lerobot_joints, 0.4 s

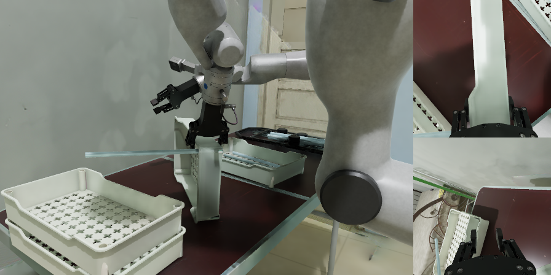R joints 28 47 -37 -90 103 32 -4, 551 -125 240, 61 68 -41, 22 -64 -74, 31. L joints -110 20 134 -123 -128 11 36, 324 7 182, 31 -30 -91, -75 -66 -4, 57. Camera -20 687 411, 43 -86 -26, -89 -45 0
{"right_j1.pos": 28.0, "right_j2.pos": 46.5, "right_j3.pos": -36.9, "right_j4.pos": -89.9, "right_j5.pos": 103.1, "right_j6.pos": 32.2, "right_j7.pos": -4.1, "right_grip.pos": 44, "left_j1.pos": -109.9, "left_j2.pos": 19.8, "left_j3.pos": 134.0, "left_j4.pos": -122.9, "left_j5.pos": -128.0, "left_j6.pos": 11.3, "left_j7.pos": 35.8, "left_grip.pos": 81}

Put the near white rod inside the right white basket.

{"right_j1.pos": 47.4, "right_j2.pos": 22.0, "right_j3.pos": -58.3, "right_j4.pos": -66.3, "right_j5.pos": 96.1, "right_j6.pos": 54.1, "right_j7.pos": 15.7, "right_grip.pos": 46, "left_j1.pos": -109.9, "left_j2.pos": 19.8, "left_j3.pos": 134.0, "left_j4.pos": -122.9, "left_j5.pos": -128.0, "left_j6.pos": 11.3, "left_j7.pos": 35.8, "left_grip.pos": 23}
